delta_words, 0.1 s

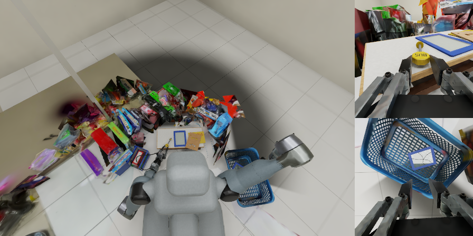R 596 1264 270, 0 100 0, -67 0 74, 30. L -108 1507 504, 42 12 90, 91 0 -42, 30. Camera 1647, 0 88 47, 100 1 0

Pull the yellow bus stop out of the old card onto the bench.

R right 0 tipaway 0 open 1 L left 1 down 3 near 1 tipaway 0 close 4
